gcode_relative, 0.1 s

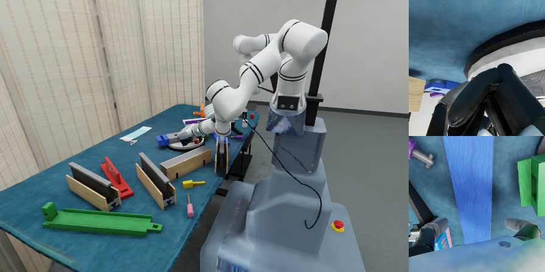R 371 -168 61, 0 -35 -94, 86 48 -18, 83, tips -5 75 141, -13 145 153, -15 87 76, -34 79 72, -51 80 66. L 399 30 35, -14 -69 -71, 98 -20 0, 18, tips 1 94 119, 21 115 148, 21 87 84, 37 78 73, 54 80 67. Camera 1 906 486, 34 -85 -40, -93 -37 -1

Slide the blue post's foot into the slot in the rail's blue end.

T1 G91 G1 X1.0 Y-1.8 Z-4.9 A0.0 B0.0 C0.0 S79.1
T2 G91 G1 X0.0 Y0.0 Z0.0 A0.0 B0.0 C0.0 S0.0
